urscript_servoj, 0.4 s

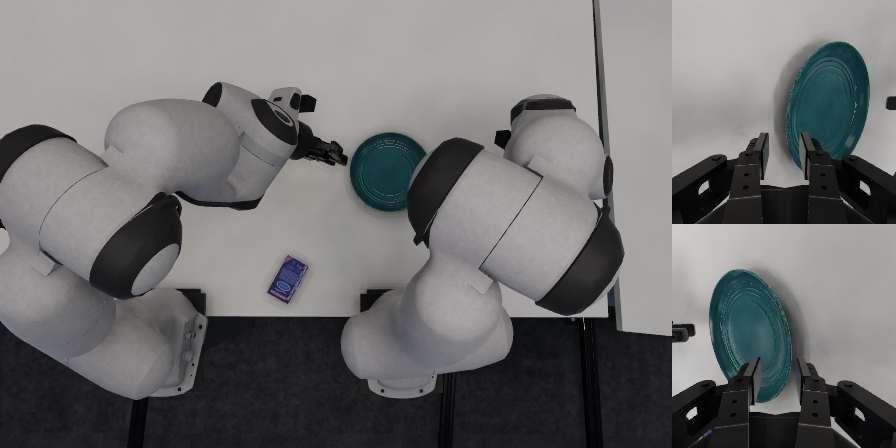R joints 8 14 -44 -153 58 120 -121, 302 -343 67, 13 67 -73, -15 -71 -69, 29. L joints -29 20 -9 -139 -88 147 11, 344 -110 59, -12 -63 -76, -16 -75 65, 26. Camera 77 -117 1206, 11 0 -99, 0 -100 0
servoj([0.1321, 0.2417, -0.7751, -2.6701, 1.0192, 2.0960, -2.1134]) # right
rq_move(168) # right
servoj([-0.5144, 0.3460, -0.1516, -2.4299, -1.5319, 2.5742, 0.1944]) # left
rq_move(176) # left

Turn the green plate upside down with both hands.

servoj([0.1375, 0.2747, -0.7671, -2.6639, 1.0629, 2.1021, -2.1476]) # right
servoj([-0.4934, 0.3779, -0.1559, -2.3928, -1.5475, 2.5277, 0.2156]) # left
